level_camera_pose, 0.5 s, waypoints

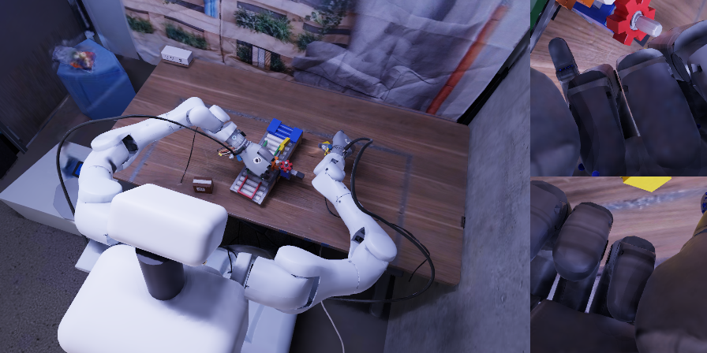R 245 1136 833, -23 87 44, -87 2 -49, 58, tips -57 -130 242, -53 -202 242, -19 -136 143, 4 -133 146, 21 -137 140. L -5 1117 693, 36 79 49, 85 -6 -52, 24, tips -80 149 215, -79 182 216, -35 142 113, -14 142 110, 7 145 107. Camera 1221, 0 86 51, 100 0 0
R561784458477587544413502451058t500500500i500500500m500500500r500500500l500500500 L499779423536579549585494448024t500500500i500500500m500500500r500500500l500500500

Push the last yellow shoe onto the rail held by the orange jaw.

R566796459478583551409500459056 L499779423536579550585494448027t500501500i500499500
